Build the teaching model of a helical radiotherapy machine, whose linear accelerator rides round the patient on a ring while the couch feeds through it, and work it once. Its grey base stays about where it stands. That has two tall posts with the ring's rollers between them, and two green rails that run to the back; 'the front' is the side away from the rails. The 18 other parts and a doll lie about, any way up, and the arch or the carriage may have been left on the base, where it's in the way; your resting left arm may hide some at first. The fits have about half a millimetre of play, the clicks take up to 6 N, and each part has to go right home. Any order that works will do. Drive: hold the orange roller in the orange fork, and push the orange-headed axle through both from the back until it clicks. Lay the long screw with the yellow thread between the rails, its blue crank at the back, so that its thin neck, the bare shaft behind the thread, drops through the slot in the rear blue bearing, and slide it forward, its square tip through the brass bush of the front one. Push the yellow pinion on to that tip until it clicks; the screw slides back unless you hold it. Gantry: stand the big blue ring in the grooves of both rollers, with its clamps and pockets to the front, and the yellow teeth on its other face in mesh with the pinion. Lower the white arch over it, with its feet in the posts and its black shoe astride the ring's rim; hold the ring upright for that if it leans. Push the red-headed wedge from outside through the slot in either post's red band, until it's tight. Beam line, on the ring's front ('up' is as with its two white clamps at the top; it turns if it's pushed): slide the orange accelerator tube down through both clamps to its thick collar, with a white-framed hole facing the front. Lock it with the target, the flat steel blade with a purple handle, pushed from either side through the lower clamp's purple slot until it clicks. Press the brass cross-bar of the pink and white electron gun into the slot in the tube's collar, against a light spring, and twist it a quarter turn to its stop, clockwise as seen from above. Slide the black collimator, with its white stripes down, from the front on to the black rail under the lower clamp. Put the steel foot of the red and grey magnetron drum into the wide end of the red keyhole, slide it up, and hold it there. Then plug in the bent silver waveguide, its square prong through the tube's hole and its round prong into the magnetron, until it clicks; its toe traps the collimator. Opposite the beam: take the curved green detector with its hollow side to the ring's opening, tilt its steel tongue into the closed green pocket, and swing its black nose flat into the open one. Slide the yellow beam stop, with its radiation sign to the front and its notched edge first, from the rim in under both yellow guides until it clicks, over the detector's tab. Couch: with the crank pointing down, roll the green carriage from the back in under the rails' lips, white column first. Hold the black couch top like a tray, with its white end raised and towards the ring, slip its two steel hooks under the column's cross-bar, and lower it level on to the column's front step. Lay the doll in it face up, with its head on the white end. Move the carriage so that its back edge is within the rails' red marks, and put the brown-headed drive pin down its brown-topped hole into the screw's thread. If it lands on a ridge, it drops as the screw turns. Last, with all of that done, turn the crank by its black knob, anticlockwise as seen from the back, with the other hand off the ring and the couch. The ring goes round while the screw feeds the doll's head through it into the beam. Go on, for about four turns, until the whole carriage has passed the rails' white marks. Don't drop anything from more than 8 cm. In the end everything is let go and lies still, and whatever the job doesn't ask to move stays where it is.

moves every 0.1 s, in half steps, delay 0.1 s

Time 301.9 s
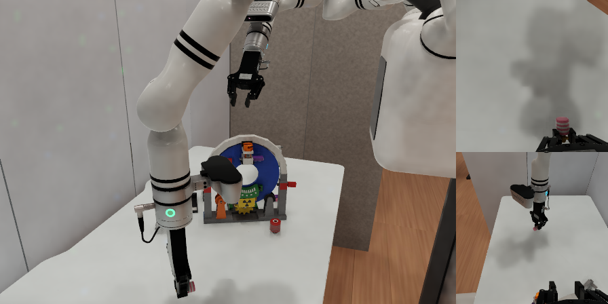C521 R510547454475571434407501536030e581485528 L483608372502600505534504406016e512481368

L512438559521470488490
L516440564521470488490
L518440572521470486490
L520440571520470484490e508468506
L520440578520474484490e508472512
